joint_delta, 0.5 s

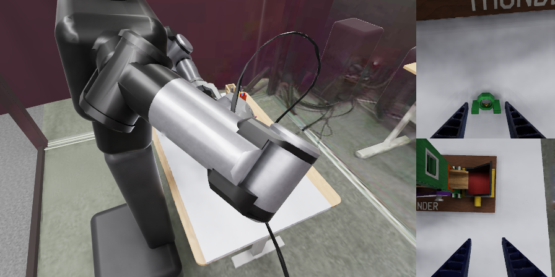R joints -54 -72 82 -142 -31 76 9, 256 -218 173, 37 -3 -93, -8 -100 0, 39. L joints -53 16 -83 -84 46 75 14, 212 -8 18, 0 0 -100, -18 -98 0, 46. Camera -19 -605 821, 26 64 -72, 92 -38 0

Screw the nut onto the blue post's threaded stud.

R500500500500500500500501 L501500500500499500498454
